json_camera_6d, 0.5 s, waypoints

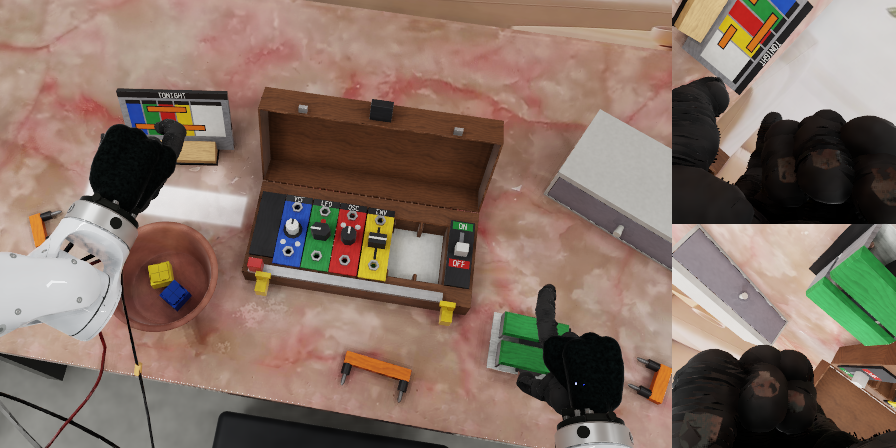R 301 156 863, -8 -5 100, -21 98 4, 89, tips -30 -91 204, -25 -208 201, 8 -122 129, 21 -120 123, 31 -118 111. L -245 -100 874, 11 -18 98, 17 -97 -19, 42, tips -14 116 191, -13 173 194, -1 122 126, 9 123 120, 18 125 101. Camera 957, 0 -38 -93
{"right": {"position": [0.301, 0.156, 0.863], "rotation": [0.976, 0.202, 0.084, -0.206, 0.978, 0.036], "gripper": 0.089, "thumb": [-0.030, -0.091, 0.204], "index": [-0.025, -0.208, 0.201], "middle": [0.008, -0.122, 0.129], "ring": [0.021, -0.120, 0.123], "little": [0.031, -0.118, 0.111]}, "left": {"position": [-0.245, -0.100, 0.874], "rotation": [-0.980, -0.186, 0.076, 0.168, -0.967, -0.193], "gripper": 0.042, "thumb": [-0.014, 0.116, 0.191], "index": [-0.013, 0.173, 0.194], "middle": [-0.001, 0.122, 0.126], "ring": [0.009, 0.123, 0.120], "little": [0.018, 0.125, 0.101]}}

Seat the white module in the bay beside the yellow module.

{"right": {"position": [0.300, 0.177, 0.915], "rotation": [0.976, 0.200, 0.088, -0.204, 0.978, 0.035], "gripper": 0.091, "thumb": [-0.029, -0.091, 0.204], "index": [-0.024, -0.208, 0.202], "middle": [0.008, -0.122, 0.129], "ring": [0.021, -0.120, 0.123], "little": [0.031, -0.118, 0.111]}, "left": {"position": [-0.245, -0.100, 0.874], "rotation": [-0.980, -0.185, 0.077, 0.167, -0.967, -0.192], "gripper": 0.041, "thumb": [-0.014, 0.116, 0.191], "index": [-0.013, 0.173, 0.194], "middle": [-0.001, 0.122, 0.126], "ring": [0.009, 0.123, 0.120], "little": [0.018, 0.125, 0.100]}}
